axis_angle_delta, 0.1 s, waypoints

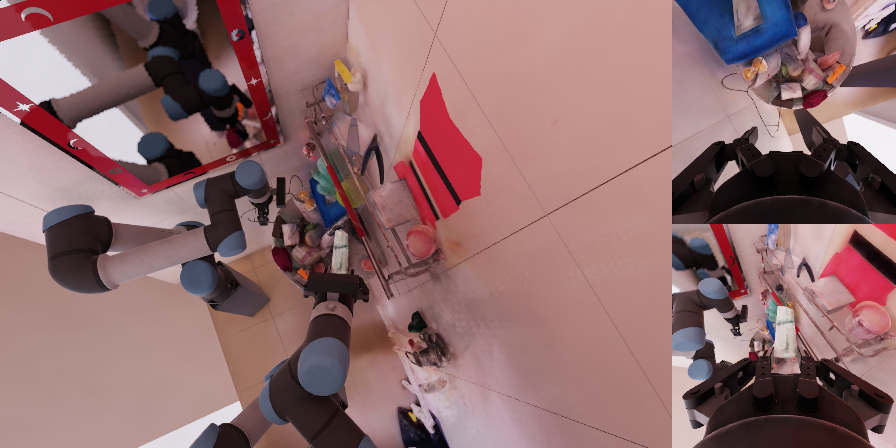R 307 -68 697, 50 39 -78, 67 -74 6, 35. L 326 300 313, -2 1 -100, -67 -74 0, 85. Camera 214 -149 1527, 19 20 -96, 72 -69 0

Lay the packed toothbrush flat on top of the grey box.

right position: 8.9 0.2 3.3; rotation: -0.22 0.97 0.07 1.5; gripper: 0.0
left position: 0.0 0.0 0.0; gripper: 8.5
